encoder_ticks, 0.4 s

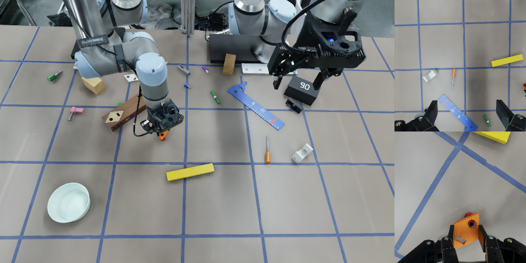R joints 108 -72 119 -139 -90 -15, 439 -87 41, 1 1 -100, 55 -84 0, 39. L joints -90 -92 -84 -89 91 2, 525 246 385, 8 2 -100, -1 -100 -2, 88. Camera 891 -2 803, -51 5 -86, 1 100 5
3280,1224,3401,466,1019,1880,39,1025,1004,1093,1035,3082,2065,88

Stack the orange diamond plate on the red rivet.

3280,1234,3403,455,1018,1880,0,1025,1004,1093,1035,3082,2065,88
